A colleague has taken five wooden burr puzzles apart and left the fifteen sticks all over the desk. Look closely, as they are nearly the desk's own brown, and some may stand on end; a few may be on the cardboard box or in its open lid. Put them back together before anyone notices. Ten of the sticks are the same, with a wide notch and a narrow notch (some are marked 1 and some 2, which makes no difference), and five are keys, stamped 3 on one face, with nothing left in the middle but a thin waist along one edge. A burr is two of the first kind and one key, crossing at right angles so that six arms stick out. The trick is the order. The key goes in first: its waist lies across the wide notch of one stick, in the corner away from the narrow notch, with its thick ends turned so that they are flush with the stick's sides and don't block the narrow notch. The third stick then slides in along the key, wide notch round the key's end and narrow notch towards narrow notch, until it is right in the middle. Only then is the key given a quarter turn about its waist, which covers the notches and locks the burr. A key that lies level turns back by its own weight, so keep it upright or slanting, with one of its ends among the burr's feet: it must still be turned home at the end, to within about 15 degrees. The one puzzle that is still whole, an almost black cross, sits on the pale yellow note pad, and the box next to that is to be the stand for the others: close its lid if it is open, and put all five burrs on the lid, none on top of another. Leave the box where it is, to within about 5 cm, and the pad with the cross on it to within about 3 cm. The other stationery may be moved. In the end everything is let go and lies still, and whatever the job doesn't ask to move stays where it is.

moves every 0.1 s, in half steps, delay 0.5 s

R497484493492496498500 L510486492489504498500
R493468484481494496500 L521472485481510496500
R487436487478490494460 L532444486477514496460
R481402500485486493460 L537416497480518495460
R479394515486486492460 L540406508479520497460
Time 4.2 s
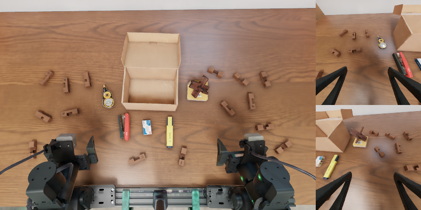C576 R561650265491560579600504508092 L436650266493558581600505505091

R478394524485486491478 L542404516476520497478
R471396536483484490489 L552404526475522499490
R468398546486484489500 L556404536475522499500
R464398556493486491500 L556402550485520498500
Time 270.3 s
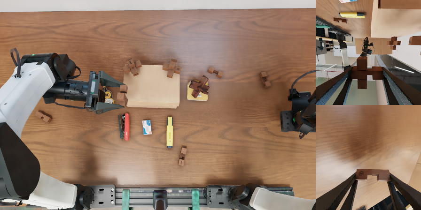C576 R624663281543590508590458487061 L478625294596526495505501600061

R495482544550530507490
R493482543550528509490
R491482541550526509490
R490484540549524511490
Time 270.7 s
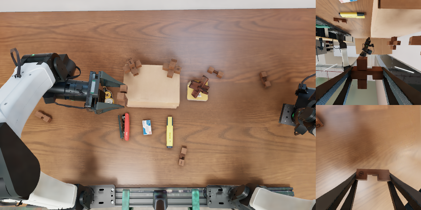C576 R625663287546586521586463464061 L478625294596526495505501600061

R489488538549522511490
R489490538548520513490
R480518518532516517490
R471544501515512518490
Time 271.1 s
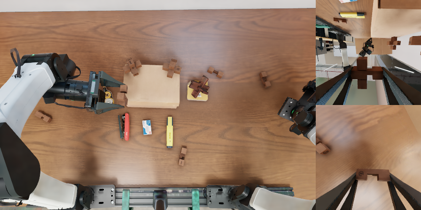C576 R626662294549579536579476444061 L478625294596526495505501600061

R469552493504508516490
R478544498503504511490
R487532506505502508490
R490528508504500505490
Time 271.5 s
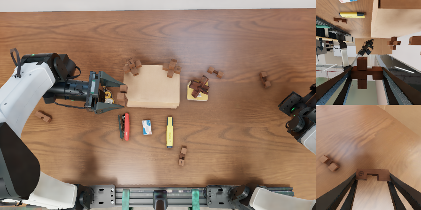C576 R627660299552570549573493432061 L478625294596526495505501600061

R490526505
R490522505
R491520504
R492512505
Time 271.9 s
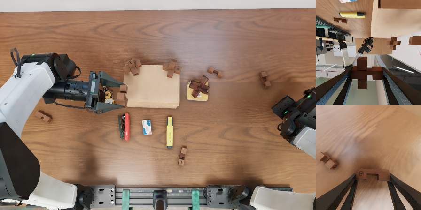C576 R625668297550572548571497430061 L478625294596526495505501600061

R491512507
R493512508
R492518505
R491516504
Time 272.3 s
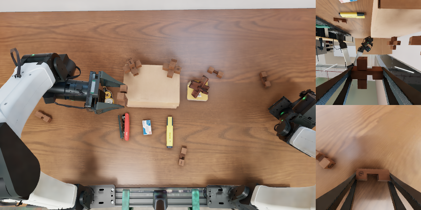C576 R624672297549573548571498430061 L478625294596526495505501600061

R488514500
R488514497
R488514497
R488514497
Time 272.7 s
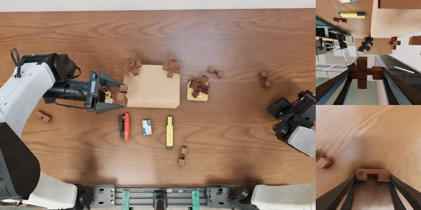C576 R625673298550571549571498430061 L478625294596526495505501600061

R488514497
R488514497
R488514497
R488512497
R489512496
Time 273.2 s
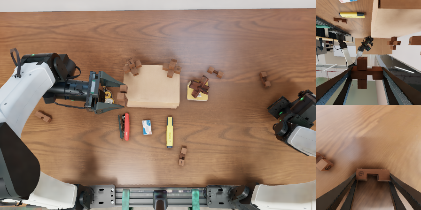C576 R625673298550571550571499430061 L478625294596526495505501600061

R491512495
R491512495
R491512495
R491512495
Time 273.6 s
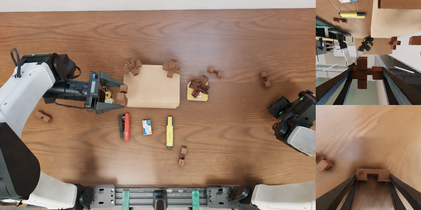C576 R625673299550571550570500429061 L478625294596526495505501600061

R491512495
R491512495
R491512495
R491512495
R491512495
R497504498499500502490
R501494503500500500490
R499496502500500500528
R500496500500500500528
R499496502500500500523
R499496502
R501496503
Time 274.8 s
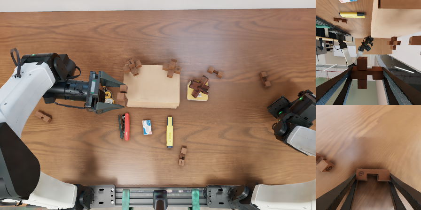C576 R625673299550571550570500429061 L478625294596526495505501600061

R499496502
R501496503
R493484496
R487474490
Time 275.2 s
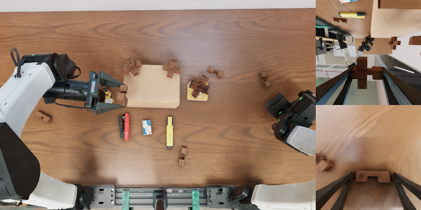C576 R625673298551571549570500428088 L478625294596526495505501600061

R479460480
R480448474
R488446481499494495500 L508498495500502500490
R497442493495486492500 L516496493501504503490
R509444508492480490500 L524494487501506503490
R522440525492476486500 L531490479498506503490
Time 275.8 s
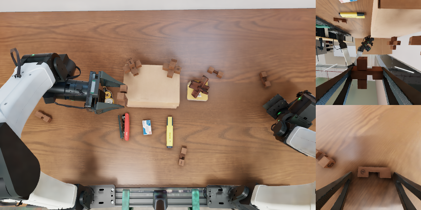C576 R621673296548574547571499429088 L478625294596526495505501600061

R536432541495472485500 L535492472497508505490
R544428543496468484500 L536496468492506505490
R546428544495466485500 L536500463492506505490
R550432542493464484500 L538504460490506505490
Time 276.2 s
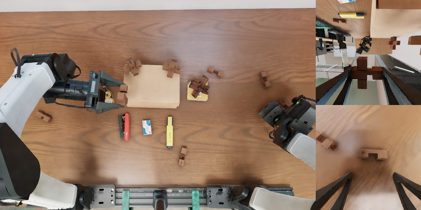C576 R615672288541582540575494435088 L478625294596527495505499600061

R551436540494462487500 L539506458489508507490
R550444537493462489500 L538510455489508507490
R547450531492460490500 L538514455489506507490
R546450532492460490500 L537516454489506507490
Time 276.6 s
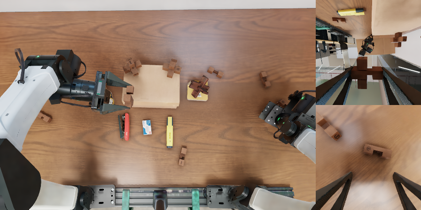C576 R615670289535587536585487449088 L484623291596528492509495599061

R547450531493458491500 L536518452488506509490
R550450530495458492500 L534524451488504509490
R549452527496456495500 L533528450488504509490
R547454526498456496500 L531528449485504510490
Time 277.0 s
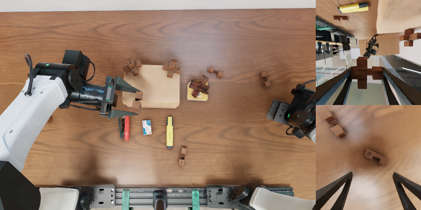C576 R618666291527591532594483469088 L490623287595530489514493599061

R547456526502454497465 L527532451485504510490
R547456523502454497465 L526534453487502511490
R545458522504454498482 L523534453488502509490
R545460522505454499500 L520534451488502509490
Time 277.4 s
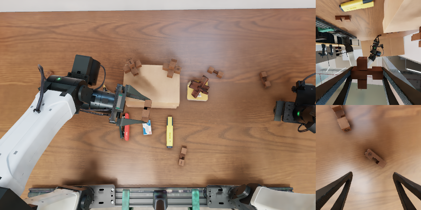C576 R620664291517595526598485492088 L496625280594532485518492598061

R546462521509454501500 L516536447485504510490
R545464518511452502500 L512536444485504510490
R541466520514466497500 L508528460488502509490
R539470521514466497500 L503520476491500507490
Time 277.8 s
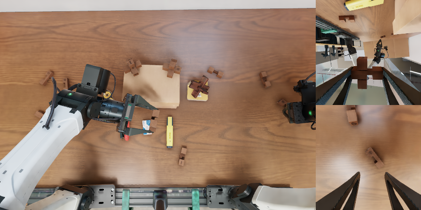C576 R622662290506598521598491515053 L501628274593534482521493597061

R537470515513464501500 L501514487494500506490
R545474515515460502500 L500514488495500504490
R547476514517458503500 L500512488495502504490
R547482519521458501500 L500512488495502504490
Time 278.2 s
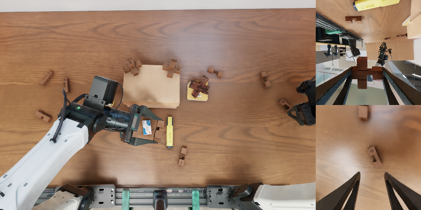C576 R625661290495598519593498537053 L503631267591535478524498597061

R548486522523460500500 L499512490
R541490520522470499500 L500510493
R535492519520478498500 L499508495
R530492516516486496500 L499504497
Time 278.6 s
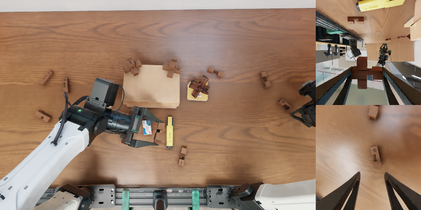C576 R626661289484597517585505553053 L503632267591535478524498597061

R530494516515492495500
R531494514514494497500
R533496515512496496500
R536490514513498494500
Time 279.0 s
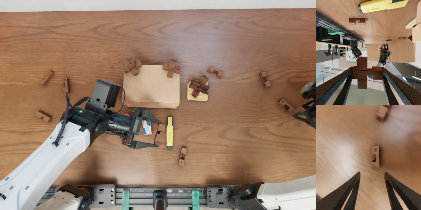C576 R628663290476595518574506567053 L503633266590536478524500597061

R534484513511500493500
R536478514512502491500
R536478514512504491500
R536478514512504491500
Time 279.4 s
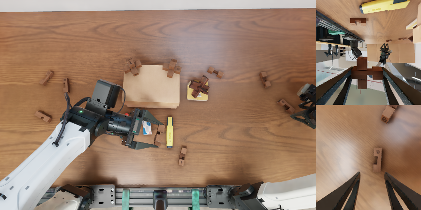C576 R627666290472594518569507572053 L503633266590536477524500597061

R537478513511504493500
R531480511510504492500
R520488510508502495500
R507494504
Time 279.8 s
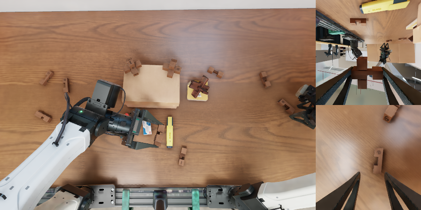C576 R627666290472594517568507573053 L503633266590536477524500597061

R505494503
R505496503
R503496502
R503496502
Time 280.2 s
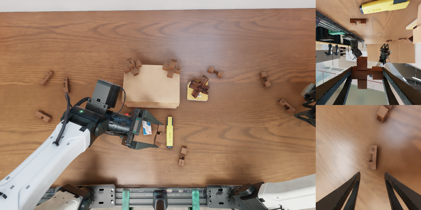C576 R630664291474594521569503572053 L503633266590536477524500597061

hold
hold
hold
hold
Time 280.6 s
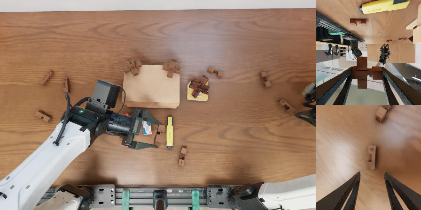C576 R631664292474594522569502572053 L503633266590536477524500597061

R487518502497502501500
R479532504496502502500
R468544499493504508500
R460546490488504512500
